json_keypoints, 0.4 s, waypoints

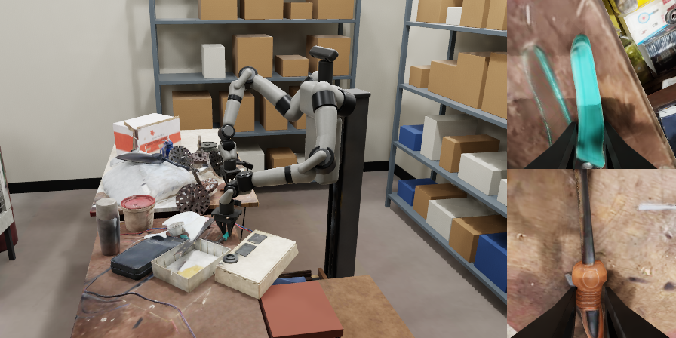R 334 -198 12, 0 0 -100, -11 99 0, 21. L 461 157 -25, 0 0 -100, -78 63 0, 19. Camera 924 1694 820, -33 -88 -34, -94 35 0
{"right": {"points": [333.9, -197.5, 132.1, 335.9, -218.4, 12.2, 331.4, -177.3, 12.0]}, "left": {"points": [460.8, 156.9, 95.0, 445.7, 169.2, -25.0, 476.2, 144.4, -25.0]}}

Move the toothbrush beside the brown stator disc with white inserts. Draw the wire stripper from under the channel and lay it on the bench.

{"right": {"points": [335.0, -192.1, 156.3, 335.5, -202.4, 36.4, 333.8, -182.5, 36.3]}, "left": {"points": [445.5, 153.5, 101.3, 437.3, 160.4, -18.7, 452.9, 148.0, -18.8]}}
